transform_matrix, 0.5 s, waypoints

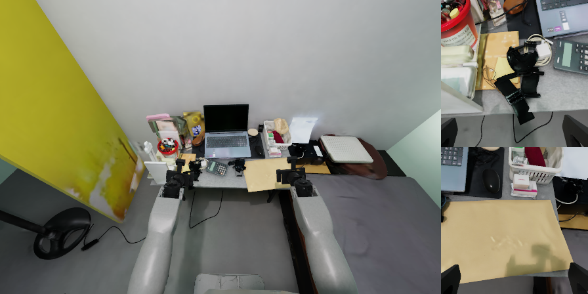R 606 -288 280, 80 -8 -59, 0 -99 14, 89. L 590 278 262, 77 6 -63, -4 -99 -14, 89. Base. Camera 156 58 994, 65 2 -76, 2 -100 0
right matrix: 0.599 0.004 0.800 0.606 0.116 -0.990 -0.083 -0.288 0.792 0.143 -0.594 0.280; gripper: 0.089
left matrix: 0.632 -0.042 0.774 0.590 -0.133 -0.990 0.056 0.278 0.763 -0.138 -0.631 0.262; gripper: 0.089
base: 0.000 0.000 0.000

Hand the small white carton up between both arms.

base: 0.024 -0.003 0.003
